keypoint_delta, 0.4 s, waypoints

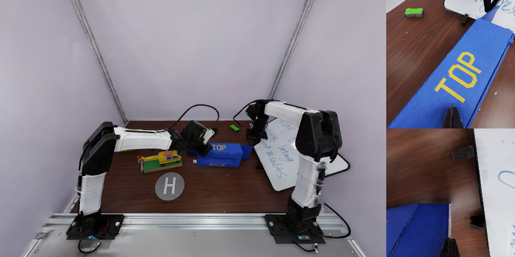R 328 539 516, -2 100 -7, 96 0 -28, 2. L 85 513 473, 66 64 39, 51 0 -86, 0. Camera 651, 0 63 78, 100 1 0

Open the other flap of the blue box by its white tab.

R493504506504500494496500500 L499507498495508498495508498
